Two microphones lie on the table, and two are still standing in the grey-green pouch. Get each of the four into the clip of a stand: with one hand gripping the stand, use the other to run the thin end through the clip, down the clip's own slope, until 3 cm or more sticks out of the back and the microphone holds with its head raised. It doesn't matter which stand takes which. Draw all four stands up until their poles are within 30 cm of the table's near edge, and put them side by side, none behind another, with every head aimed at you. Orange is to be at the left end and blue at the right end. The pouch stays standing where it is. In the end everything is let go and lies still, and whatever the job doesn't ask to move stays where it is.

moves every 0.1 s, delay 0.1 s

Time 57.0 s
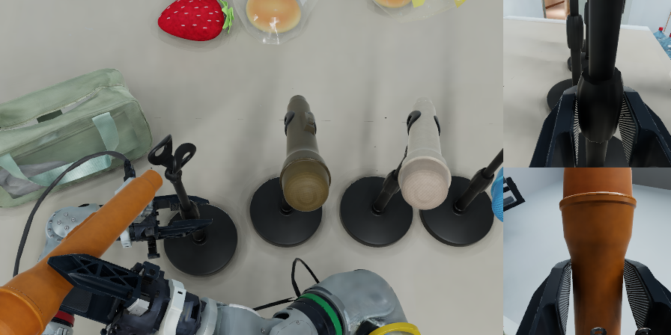C567 R459628279415452522552418523038e535674281 L489695315599509514514494401024e441686261

R499502505
R499504509501500500490
R498506512
R497508514501499500490
R500509514
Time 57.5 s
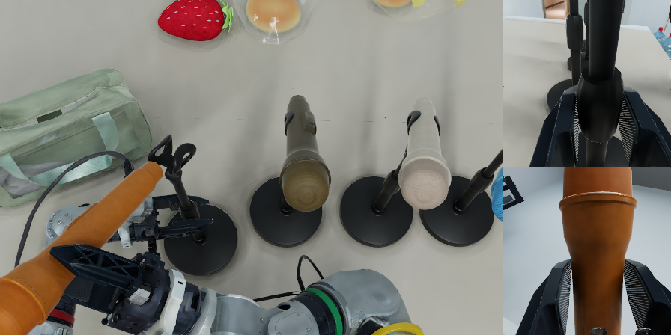C567 R459629282415452521552418522038e537674281 L489695315599509514514494401024e441686261

R504510515
R507510514
R507510513
R509513518
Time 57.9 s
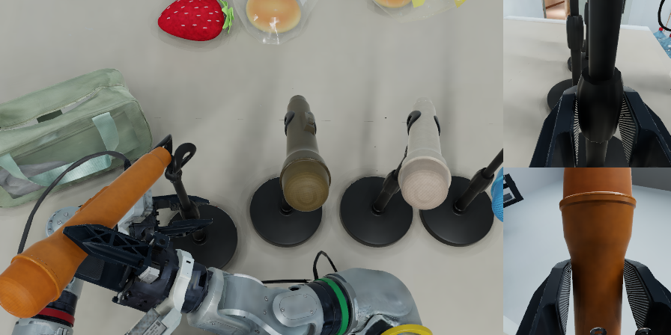C567 R461632288415452521552417521038e542677281 L489695315599509514515494401024e441686261

R511516523
R514518528
R515518529
R516518530
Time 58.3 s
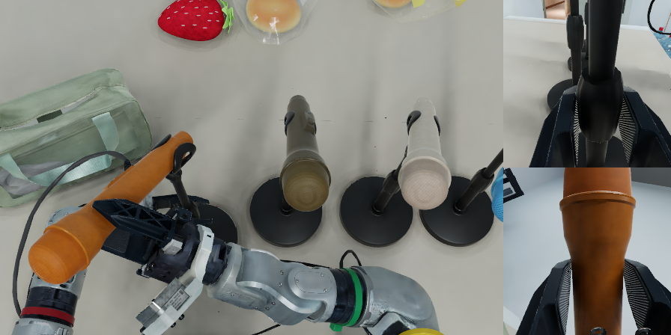C567 R466639297415452521552417520038e548679280 L489695315599509514515494401024e441686261

R516518531
R515516527
R513514524
R510512519
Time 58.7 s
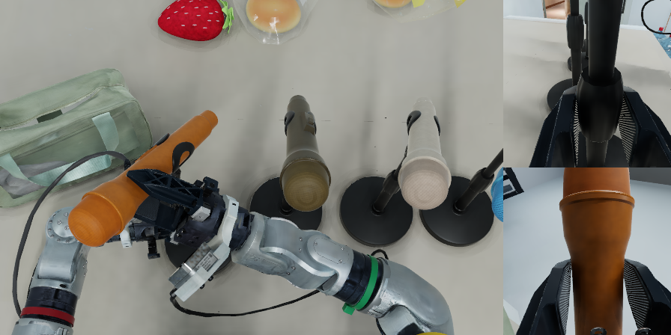C567 R471645306415451520552417520038e552681279 L489695315599509514515494401024e441686261

R508510517
R505509514497501499490
R503508513496502498490
R502508512496503498490
